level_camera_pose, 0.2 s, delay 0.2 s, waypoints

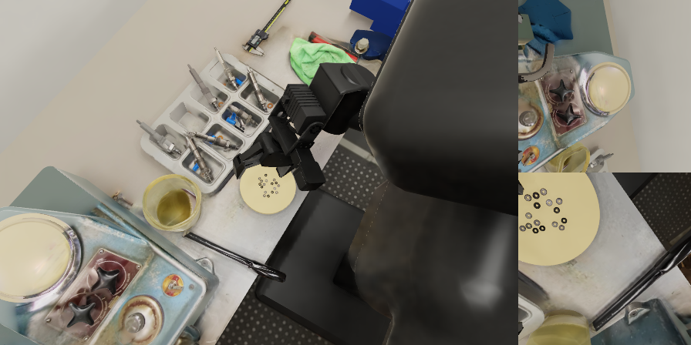R -7 659 187, -42 82 -37, -84 -51 -18, 107. L -216 410 -212, -53 56 63, 77 1 64, 107. Camera 726, 0 96 29, 100 0 0
R498665297458582463416449482107 L446602197447556563577501564107

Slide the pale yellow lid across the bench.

R496666296458582462416449482074
